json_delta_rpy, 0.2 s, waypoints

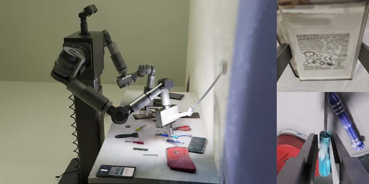R 548 -276 66, 18 -17 -97, 65 76 -1, 11. L 381 67 51, -13 -3 -99, 24 -97 0, 63. Camera 511 -1777 869, -9 93 -34, 100 10 0

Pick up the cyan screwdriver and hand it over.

{"right": {"position": {"x": -7.2, "y": 21.1, "z": 5.8}, "rotation": {"roll": 0.5, "pitch": 0.2, "yaw": -14.5}, "grip": 0.00}, "left": {"position": {"x": 25.6, "y": 36.6, "z": -11.9}, "rotation": {"roll": 0.0, "pitch": 0.0, "yaw": 6.6}, "grip": 0.62}}
